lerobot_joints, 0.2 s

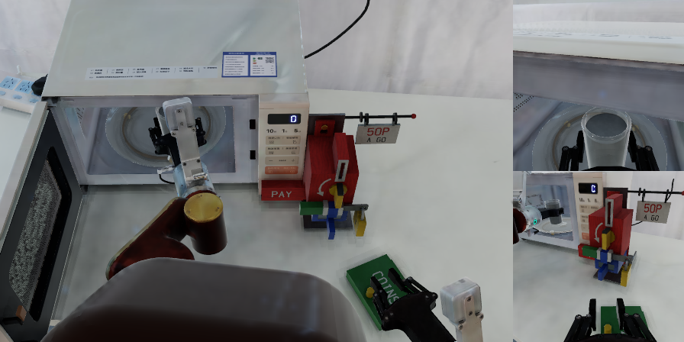R joints -28 44 -8 -115 32 -6 7, 420 -185 115, 85 50 -16, 50 -86 0, 25. L joints -38 5 38 -59 -29 0 50, 714 193 134, 92 37 -12, 37 -93 0, 53. Camera -46 -22 939, 63 5 -78, 8 -100 0
{"right_j1.pos": -27.5, "right_j2.pos": 43.6, "right_j3.pos": -8.0, "right_j4.pos": -115.2, "right_j5.pos": 31.8, "right_j6.pos": -5.9, "right_j7.pos": 6.5, "right_grip.pos": 36, "left_j1.pos": -38.1, "left_j2.pos": 4.6, "left_j3.pos": 38.5, "left_j4.pos": -58.6, "left_j5.pos": -29.3, "left_j6.pos": 0.0, "left_j7.pos": 50.3, "left_grip.pos": 75}

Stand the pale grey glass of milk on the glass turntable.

{"right_j1.pos": -27.5, "right_j2.pos": 43.6, "right_j3.pos": -8.0, "right_j4.pos": -115.2, "right_j5.pos": 31.8, "right_j6.pos": -5.9, "right_j7.pos": 6.5, "right_grip.pos": 36, "left_j1.pos": -40.4, "left_j2.pos": 4.3, "left_j3.pos": 39.7, "left_j4.pos": -54.6, "left_j5.pos": -30.5, "left_j6.pos": -1.7, "left_j7.pos": 49.5, "left_grip.pos": 17}
